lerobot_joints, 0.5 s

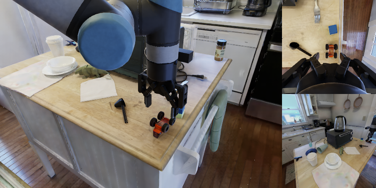R joints -237 -73 113 -130 -90 -51, 394 -370 82, 0 0 -100, -11 -99 0, 76. Camera 10 -547 411, 71 44 -55, 51 -86 -4
{"j1.pos": -237.4, "j2.pos": -73.0, "j3.pos": 113.1, "j4.pos": -130.0, "j5.pos": -90.1, "j6.pos": -51.1, "grip.pos": 89}

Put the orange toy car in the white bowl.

{"j1.pos": -237.7, "j2.pos": -71.6, "j3.pos": 112.8, "j4.pos": -131.0, "j5.pos": -90.1, "j6.pos": -51.4, "grip.pos": 90}
